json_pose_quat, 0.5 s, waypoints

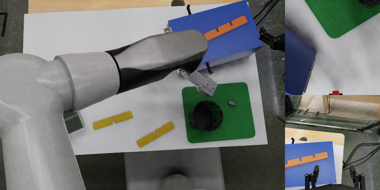R 467 -229 198, 82 11 -55, 13 -99 0, 69. L 418 109 44, 12 23 -97, -87 50 1, 14. Camera 204 146 816, 17 -1 -98, -6 -100 0
{"right": {"position": [0.467, -0.229, 0.198], "rotation": [0.031, -0.880, -0.057, -0.471], "gripper": 0.069}, "left": {"position": [0.418, 0.109, 0.044], "rotation": [0.111, -0.497, 0.858, 0.068], "gripper": 0.014}}

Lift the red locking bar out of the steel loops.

{"left": {"position": [0.417, 0.109, 0.019], "rotation": [0.112, -0.495, 0.859, 0.068], "gripper": 0.000}}
